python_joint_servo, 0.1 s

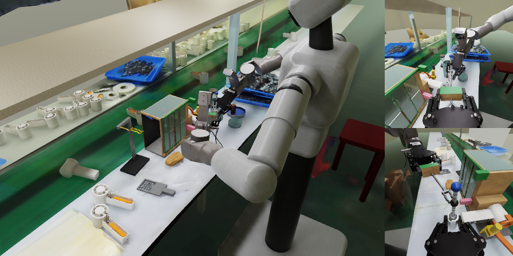R joints 57 58 -88 -104 50 1 28, 374 -14 118, 14 89 -43, 99 -15 1, 23. L joints 21 74 13 -119 -51 -12 -33, 331 116 184, 34 -92 -18, -94 -35 0, 50. Camera -187 1022 825, 46 -69 -56, -84 -55 -1
right.servo_j([0.995, 1.009, -1.528, -1.816, 0.874, 0.012, 0.493])
right.gripper.move(0.023)
left.servo_j([0.365, 1.298, 0.223, -2.080, -0.891, -0.215, -0.579])
left.gripper.move(0.050)

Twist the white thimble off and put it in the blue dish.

right.gripper.move(0.000)
left.servo_j([0.513, 1.344, 0.193, -2.074, -0.863, -0.306, -0.486])
left.gripper.move(0.008)
